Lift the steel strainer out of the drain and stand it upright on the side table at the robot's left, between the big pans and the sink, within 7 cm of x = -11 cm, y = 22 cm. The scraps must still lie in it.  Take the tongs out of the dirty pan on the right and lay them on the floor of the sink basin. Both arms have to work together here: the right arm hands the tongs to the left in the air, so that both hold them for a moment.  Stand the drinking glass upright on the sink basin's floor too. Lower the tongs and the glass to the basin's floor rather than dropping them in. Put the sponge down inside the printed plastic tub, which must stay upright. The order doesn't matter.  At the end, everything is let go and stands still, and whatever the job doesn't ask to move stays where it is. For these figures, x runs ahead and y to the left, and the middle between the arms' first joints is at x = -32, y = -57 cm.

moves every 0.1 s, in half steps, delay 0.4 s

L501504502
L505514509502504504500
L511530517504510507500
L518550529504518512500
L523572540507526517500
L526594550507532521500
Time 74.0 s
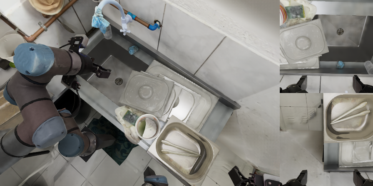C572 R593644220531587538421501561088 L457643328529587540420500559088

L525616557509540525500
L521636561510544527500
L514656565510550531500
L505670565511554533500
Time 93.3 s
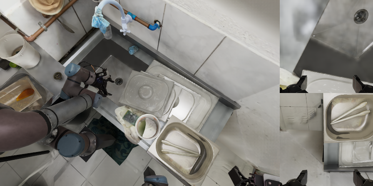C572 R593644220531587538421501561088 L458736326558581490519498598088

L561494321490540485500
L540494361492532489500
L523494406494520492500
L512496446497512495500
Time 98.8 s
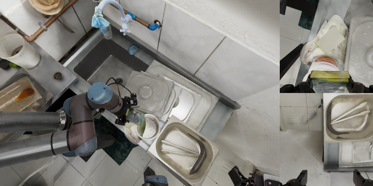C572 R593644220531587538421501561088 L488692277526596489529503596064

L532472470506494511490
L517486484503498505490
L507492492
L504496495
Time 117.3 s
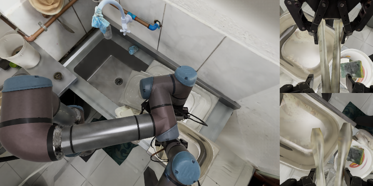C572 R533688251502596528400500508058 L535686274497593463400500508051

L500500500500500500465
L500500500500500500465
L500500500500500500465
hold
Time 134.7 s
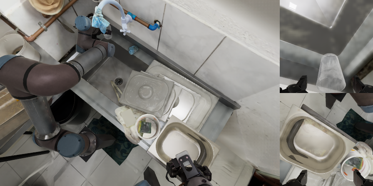C572 R543666228502596528400500509088 L431721438512584553403500523088

L504518516496500500500
L504526525494500501500
L504534529492500502500
L504528525492500502500
L505530527492500502500
L505530527492502502500
L505532531492502502500
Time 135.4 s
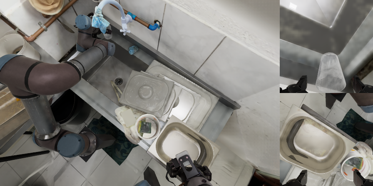C572 R543666228502596528400500509088 L432723440512585551403500523088

L504536534492502502500
L504536534490500503500
L505538536490500503500
L505538536490500503500
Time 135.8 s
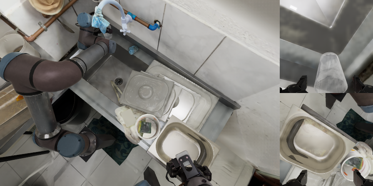C572 R543666228502596528400500509088 L432725443512586549403500523088

L504532529492500502500
L503528523
L502520517
L501516511
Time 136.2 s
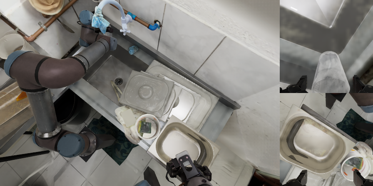C572 R543666228502596528400500509088 L433729447511588546403500524088

L501512506500500500460
L502508504500500500460
L501508502500500500460
L501506502
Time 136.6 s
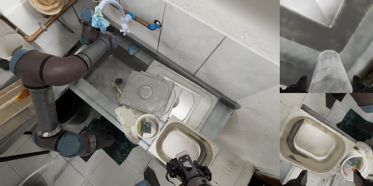C572 R543666228502596528400500509088 L433732450510589544403500524088

L500504500500500500460
L500504500500500500460
L499504498500500500460
L501504497497500499460
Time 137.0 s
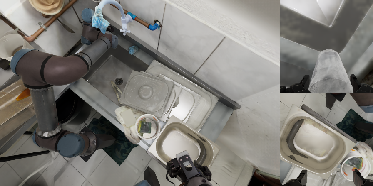C572 R543666228502596528400500509088 L433732451510589544403500523074

L501504497
L501504497
L501504497
L501504497
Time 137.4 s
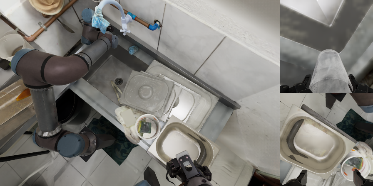C572 R543666228502596528400500509088 L433732451511589544403500523074

L497480481
L494456463500500500490
L487430423504500500490
L481406390506500499490
L477394363508500498490
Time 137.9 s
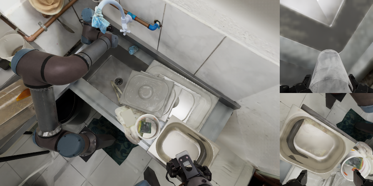C572 R543666228502596528400500509088 L433732451511589544403500524074

L480418386508500498490
L480416377508500498490
L478412369508500498490
L475404355508500498490
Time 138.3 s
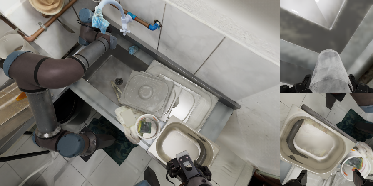C572 R543666228502596528400500509088 L432724442511589545403500524074

L481422383506500499490
L479418375506500499490
L478414369508500498490
L482432397506500499490
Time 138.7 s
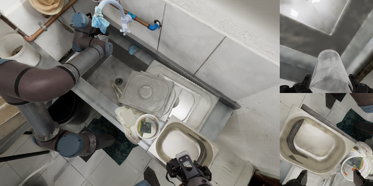C572 R543666228502596528400500509088 L429714427512587548403500524074

L487450423
L492470455
L496484475
L498492488
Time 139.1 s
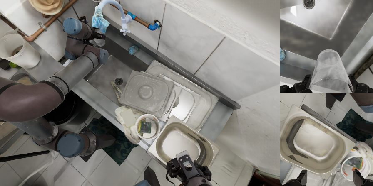C572 R543666228502596528400500509088 L426704412512586550403500524074

L501496493
L500498496
hold
hold
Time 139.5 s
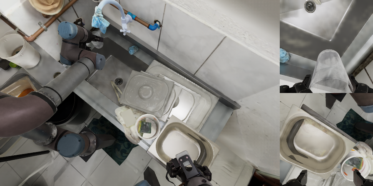C572 R543666228502596528400500509088 L425701407512585551403500523074

hold
hold
hold
L502512508
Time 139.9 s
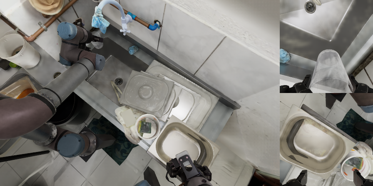C572 R543666228502596528400500509088 L425700406512585551403500523074

L509542525
L519588549
L528642571500498500490
L539700586501496502490
L542754589
L534710568
L531740558501496502490
L527762542
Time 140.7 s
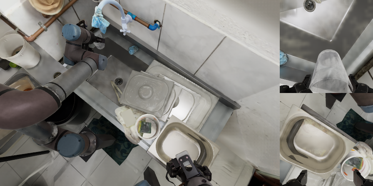C572 R543666228502596528400500509088 L428712412512585551403500523074

L520712530
L516736517501496502490
L510742502
L505748488501494502490
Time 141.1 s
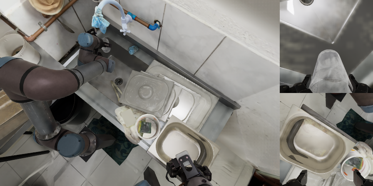C572 R543666228502596528400500509088 L432740421510585551402499522074

L502728478
L499680476
L499620480
L498572488
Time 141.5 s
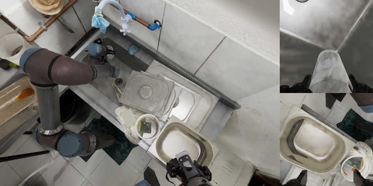C572 R543666228502596528400500509088 L434769423509585552402498520074

L499538494
L501518497
L500508500
L500504500
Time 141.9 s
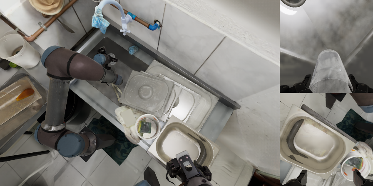C572 R543666228502596528400500509088 L434789420508585552402498519074

hold
hold
hold
hold
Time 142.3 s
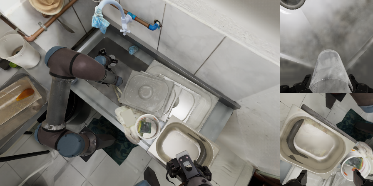C572 R543666228502596528400500509088 L434792420508585552402498518074

hold
L500510500
L500520500
L500526500
L500526500
L500522500
L500516500
L500510500500500500514
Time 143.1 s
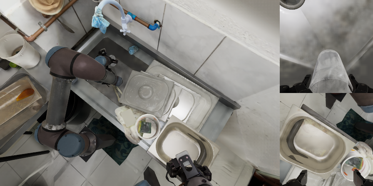C572 R543666228502596528400500509088 L434793420508585552402498518074

L500506500500500500514
L500502500500500500514
L500502500500500500514
L500500500500500500514
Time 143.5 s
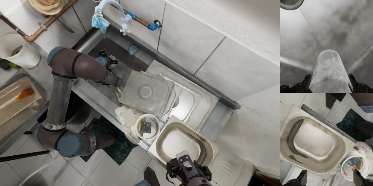C572 R543666228502596528400500509088 L434796420508585552402498518074

hold
hold
hold
hold
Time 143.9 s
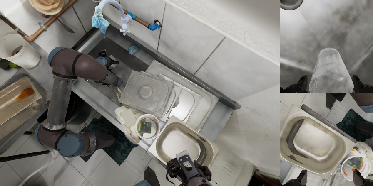C572 R543666228502596528400500509088 L434796420508585552402498518088

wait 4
L501474497
L502450495
L500404487
L498366479
L493338465
L488322456
L489360463
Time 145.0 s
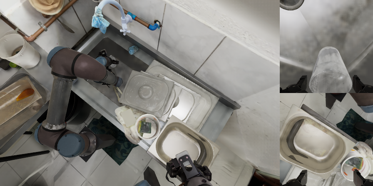C572 R543666228502596528400500509088 L434792419508585552402498518088

L487358459
L487352457
L485338451
L484324448
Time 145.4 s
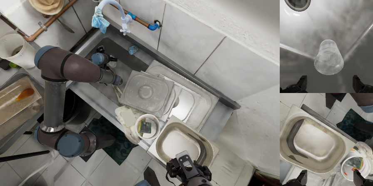C572 R543666228502596528400500509088 L433771415508585552402498518088

L487362457
L490404469
L495446482
L497472490
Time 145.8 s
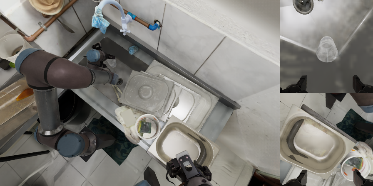C572 R543666228502596528400500509088 L431755411508585552402498518088

L498488496
L500500500
L502508504
L502512504
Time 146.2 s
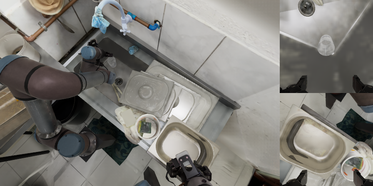C572 R543666228502596528400500509088 L430743407508585552402498518088

L502512504
L502510504
L502506504
hold
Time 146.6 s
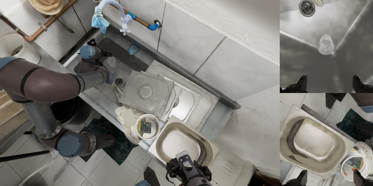C572 R543666228502596528400500509088 L430742406508585552402498518088

hold
hold
hold
hold
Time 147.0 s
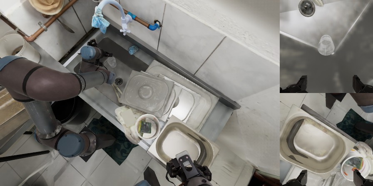C572 R543666228502596528400500509088 L430744407508585552402498518088

hold
hold
hold
hold
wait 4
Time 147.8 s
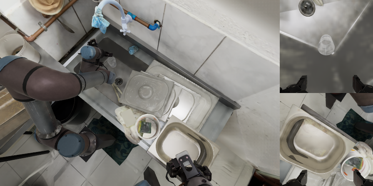C572 R543666228502596528400500509088 L430743407508585552402498518088

hold
hold
hold
hold
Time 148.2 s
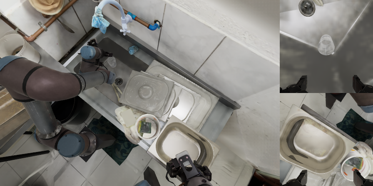C572 R543666228502596528400500509088 L430743407508585552402498518088

hold
hold
hold
hold
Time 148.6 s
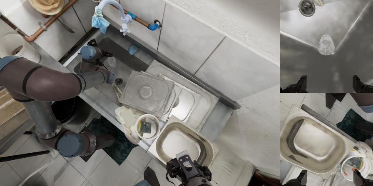C572 R543666228502596528400500509088 L430743407508585552402498518088

hold
hold
hold
hold
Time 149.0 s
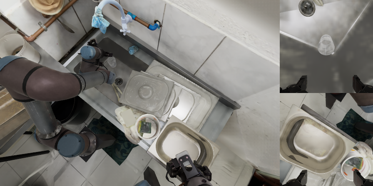C572 R543666228502596528400500509088 L430743407508585552402498518088

done
